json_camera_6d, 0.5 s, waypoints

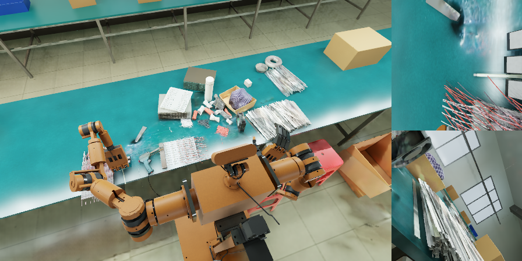R 457 46 1344, -27 -55 79, -96 24 -16, 114, tips -129 -30 147, -227 -162 111, -203 -195 109, -176 -221 95. L -575 151 1322, -45 -51 73, 72 26 64, 92, tips -133 47 138, -184 151 123, -159 181 122, -132 206 111. Camera 1281, 1 -56 -83
{"right": {"position": [0.457, 0.046, 1.344], "rotation": [0.104, 0.800, 0.590, -0.956, 0.244, -0.162], "gripper": 0.114, "thumb": [-0.129, -0.030, 0.147], "index": [-0.227, -0.162, 0.111], "middle": [-0.203, -0.195, 0.109], "ring": [-0.176, -0.221, 0.095]}, "left": {"position": [-0.575, 0.151, 1.322], "rotation": [0.520, -0.816, -0.253, 0.724, 0.264, 0.637], "gripper": 0.092, "thumb": [-0.133, 0.047, 0.138], "index": [-0.184, 0.151, 0.123], "middle": [-0.159, 0.181, 0.122], "ring": [-0.132, 0.206, 0.111]}}

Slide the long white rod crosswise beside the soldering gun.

{"right": {"position": [0.457, 0.046, 1.344], "rotation": [0.102, 0.799, 0.592, -0.956, 0.243, -0.163], "gripper": 0.114, "thumb": [-0.129, -0.030, 0.147], "index": [-0.227, -0.162, 0.111], "middle": [-0.203, -0.194, 0.109], "ring": [-0.176, -0.221, 0.095]}, "left": {"position": [-0.544, 0.137, 1.332], "rotation": [0.602, -0.739, -0.303, 0.734, 0.361, 0.575], "gripper": 0.092, "thumb": [-0.132, 0.046, 0.139], "index": [-0.184, 0.152, 0.124], "middle": [-0.160, 0.181, 0.123], "ring": [-0.132, 0.205, 0.111]}}
